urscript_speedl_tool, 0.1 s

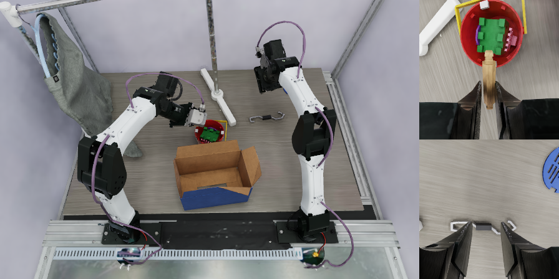R 220 814 717, -4 83 56, 97 -11 24, 37. L -83 791 535, 64 76 12, -21 33 -92, 14. Camera 950, -1 86 51, 100 2 0

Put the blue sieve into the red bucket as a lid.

speedl(in_tool([0.028, 0.100, 0.068, -0.11, 0.16, 0.33]), a=5) # right
rq_move(146) # right
speedl(in_tool([0.019, -0.030, 0.033, -0.18, -0.13, 0.04]), a=5) # left
rq_move(255) # left
